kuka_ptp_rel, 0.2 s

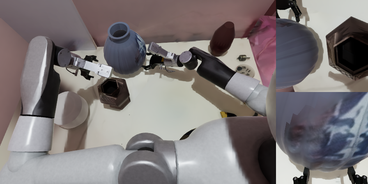R joints 50 -11 -62 -42 17 12 20, 523 263 86, 38 80 -47, 93 -32 20, 69. L joints 50 82 -59 -99 5 -16 -75, 385 494 241, 37 -9 -93, -88 29 -38, 69. Camera 5 206 844, 39 12 -91, 3 -99 -11

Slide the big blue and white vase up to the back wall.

R: PTP_REL {A1 1.02, A2 0.04, A3 -3.64, A4 0.17, A5 4.08, A6 -0.60, A7 -2.68}
